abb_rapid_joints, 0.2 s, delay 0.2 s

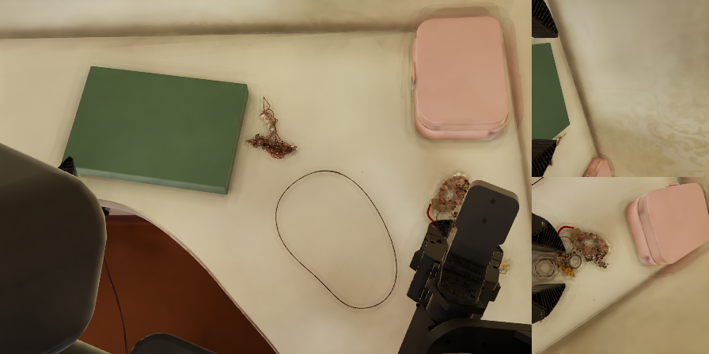R joints 23 -23 2 -131 -46 55 -34, 363 -244 18, 64 -3 -76, -5 -100 0, 35. L joints 73 13 6 -147 10 -4 -1, 257 225 190, 94 -15 -30, -15 -99 2, 105. Camera 68 -185 870, 31 22 -93, 38 -92 -9
T_ROB_R: MoveAbsJ [23.4,-22.8,1.8,-131.5,-45.5,54.7,-34.5], vmax, fine, tool0;
T_ROB_R: g_MoveTo 35.0;
T_ROB_L: MoveAbsJ [73.1,12.7,6.4,-147.2,9.8,-3.6,-0.8], vmax, fine, tool0;
T_ROB_L: g_MoveTo 105.2;

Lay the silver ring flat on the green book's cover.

T_ROB_R: MoveAbsJ [23.1,-22.8,2.0,-131.1,-45.5,54.8,-34.5], vmax, fine, tool0;
T_ROB_R: g_MoveTo 34.2;
